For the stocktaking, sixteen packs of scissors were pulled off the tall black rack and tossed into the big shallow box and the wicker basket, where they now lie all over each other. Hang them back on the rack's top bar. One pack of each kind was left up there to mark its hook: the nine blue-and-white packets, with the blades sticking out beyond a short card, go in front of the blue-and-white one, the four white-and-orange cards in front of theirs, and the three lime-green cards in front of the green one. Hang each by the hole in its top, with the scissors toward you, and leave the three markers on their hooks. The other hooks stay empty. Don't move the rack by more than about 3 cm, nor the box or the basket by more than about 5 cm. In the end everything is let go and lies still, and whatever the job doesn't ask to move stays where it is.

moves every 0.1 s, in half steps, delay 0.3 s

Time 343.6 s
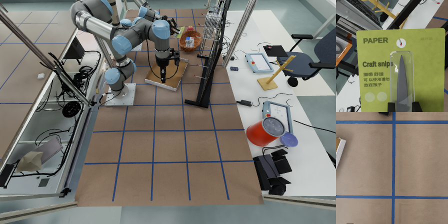C561 R487663399500600500500500400088 L518660522589545497462572442017

L567398335436494473490
L559396319427496471490
L549398309421498471490
L538396293411500472490
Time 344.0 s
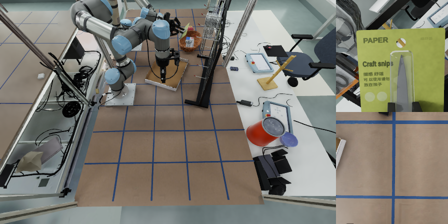C561 R487663399500600500500500400088 L528647502594532490472558424017

L524402292408502474490
L511416308410504476490
L499434338422504481490
L494454380440504487490
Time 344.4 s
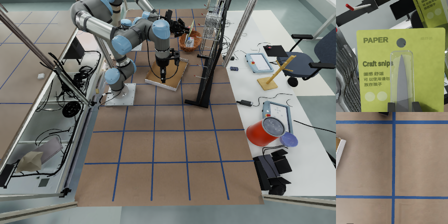C561 R487663399500600500500500400088 L534634479597516483478533408017

L495474422460502491490
L497486456478502494490
L500496478488500498490
L500500490
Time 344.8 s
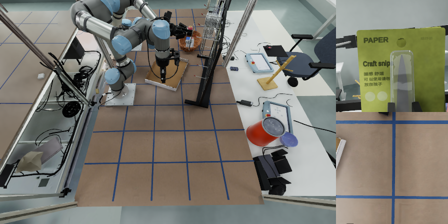C561 R487663399500600500500500400088 L534626461598503478478505403017

L500502496
hold
hold
hold
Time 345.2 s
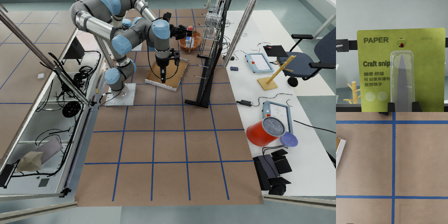C561 R487663399500600500500500400088 L533625458598501478478501402017

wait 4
L512502498
L524504494
L530506491
L532504491
L530504493
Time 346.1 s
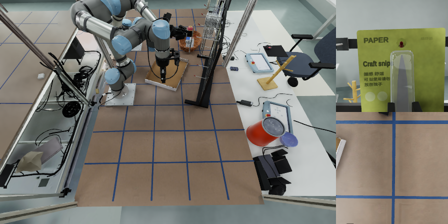C561 R487663399500600500500500400088 L534626458598501478478500402017

L528506494
L526508494
L526510494
L524510494
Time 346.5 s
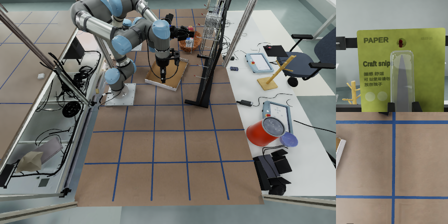C561 R487663399500600500500500400088 L537626457598501478478500402017

L526508494500504498490
L526506494500506498490
L520502496500506498490
L520500498500508500490
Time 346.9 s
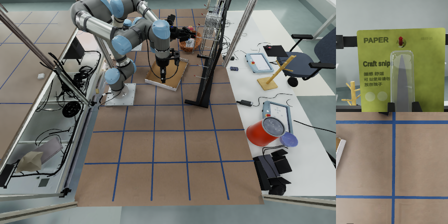C561 R487663399500600500500500400088 L540628456598501478478500402017

L518498498500508500490
L518500498500508500490
L518500498500508500490
L516498498500506500490
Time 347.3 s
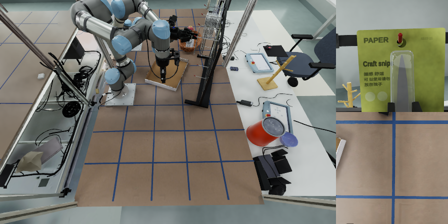C561 R487663399500600500500500400088 L542628455597500475475501403017

L516498498500506500490
L514498498
L512498498
L512498498
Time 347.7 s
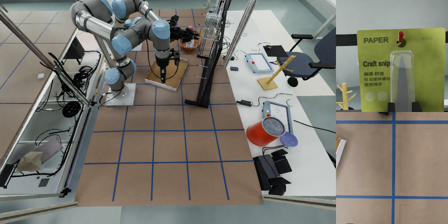C561 R487663399500600500500500400088 L544628455596501472472501404017

L512498498
L512498500
L510498500
L510500500
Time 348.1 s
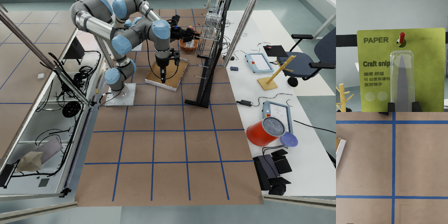C561 R487663399500600500500500400088 L546628454596501471471501404017

L510500498
L510500498
L510500498
L510500498
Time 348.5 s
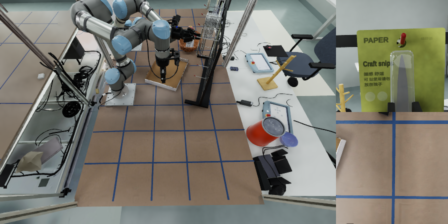C561 R487663399500600500500500400088 L547628454596501471471501404017

L510500500
L510500500
L510500500
L508498500
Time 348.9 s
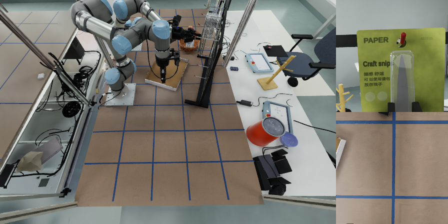C561 R487663399500600500500500400088 L548628454596501471471501404017

L506498500
hold
hold
hold
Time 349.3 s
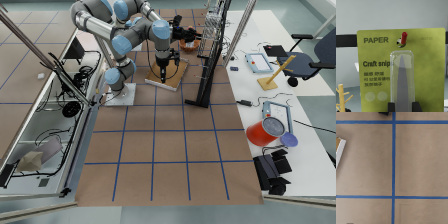C561 R487663399500600500500500400088 L548628453596501471471501404017

L502502500500502500514
L500502500500502500513
L498504502500502500513
L496504502500500500513
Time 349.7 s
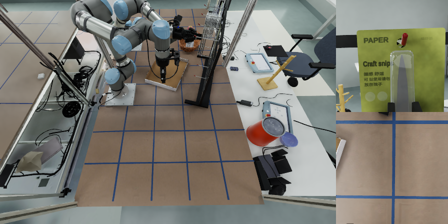C561 R487663399500600500500500400088 L549628453596501471471501404017

L494500502500500500506
L496498502
L496496502
L496496502
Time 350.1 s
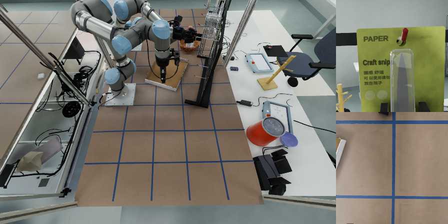C561 R487663399500600500500500400088 L549629453596501470470501404030

L496496502
L496496502
L498496500
hold
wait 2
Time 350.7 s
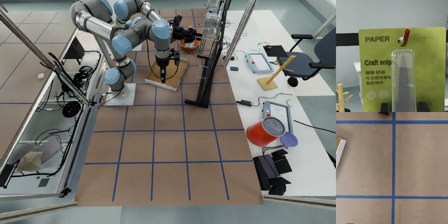C561 R487663399500600500500500400088 L548629454596501471471501404030

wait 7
L474502506
L414502522
L355502541
L339498551
L369498544
L411498532
